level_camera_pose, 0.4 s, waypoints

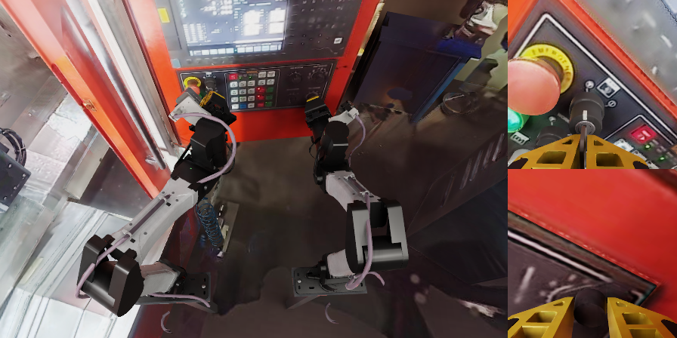R 183 699 582, -9 0 100, 47 88 4, 21. L -103 601 518, -11 2 99, 72 -68 9, 2. Camera 2000, 0 89 46, 100 -1 0
R546675396491500600547588504021 L474650379489502599572432509002

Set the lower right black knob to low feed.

R546675395490500599465594496014 L474650380490501599571431508000
